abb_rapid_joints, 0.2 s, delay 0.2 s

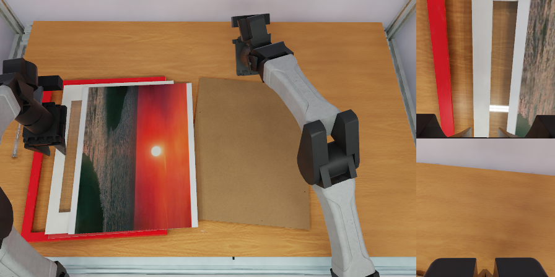R joints 20 148 132 -34 8 10, 588 -112 31, 64 9 -76, 13 -99 0, 0. L joints 10 108 81 -58 1 6, 320 364 64, 9 0 -100, 6 -100 1, 36. Camera 18 5 843, 40 -1 -92, 0 -100 2
T_ROB_R: MoveAbsJ [19.8,148.3,132.1,-33.9,7.8,9.7], vmax, fine, tool0;
T_ROB_R: g_MoveTo 0.0;
T_ROB_L: MoveAbsJ [9.9,108.0,81.2,-58.0,0.9,6.3], vmax, fine, tool0;
T_ROB_L: g_MoveTo 36.3;

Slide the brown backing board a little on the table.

T_ROB_R: MoveAbsJ [20.1,148.8,128.3,-30.8,8.4,9.4], vmax, fine, tool0;
T_ROB_L: g_MoveTo 36.2;
